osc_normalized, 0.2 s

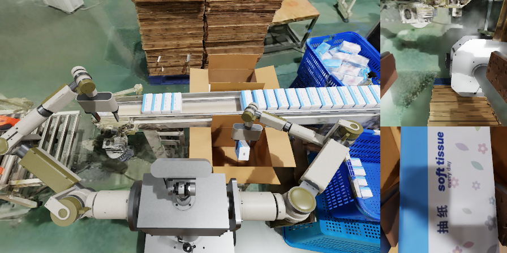R 393 -311 -33, -25 2 -97, -6 -100 -1, 55. L 414 386 240, -1 0 -100, 3 -100 0, 84. Camera -143 -34 1091, 52 2 -86, 1 -100 -2

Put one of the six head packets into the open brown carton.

[0.135, -0.048, -0.303, 0.013, -0.098, -0.019, 0.00, 0.000, 0.000, 0.000, 0.000, 0.000, 0.000, -1.00]
